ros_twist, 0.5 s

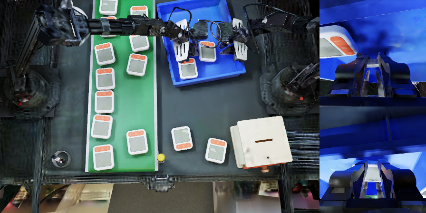R 147 -233 43, 1 51 -86, -100 -1 -1, 15. L 149 -135 36, -2 -64 -77, 100 -2 0, 15. Camera -304 11 989, 24 -1 -97, -2 -100 0

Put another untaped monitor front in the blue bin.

right_twist: {linear: {x: 0.002, y: -0.110, z: 0.085}, angular: {x: 0.13, y: 0.00, z: -0.01}}
right_gripper: {position: 0.015}
left_twist: {linear: {x: -0.001, y: -0.092, z: -0.012}, angular: {x: 0.11, y: 0.00, z: 0.00}}
left_gripper: {position: 0.015}
